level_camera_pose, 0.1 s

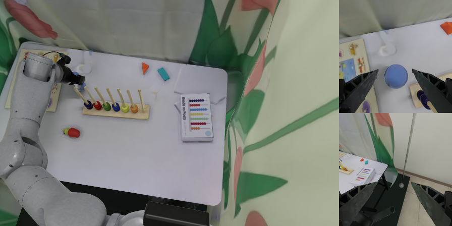R 450 764 186, -18 58 80, 98 0 22, 78. L -396 1005 489, 13 93 35, 94 1 -35, 78. Camera 1092, 0 95 32, 100 0 0
R612691297482558580598500522078 L401751372513593535594501465078

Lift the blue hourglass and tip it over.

L401751372513593535594500465039
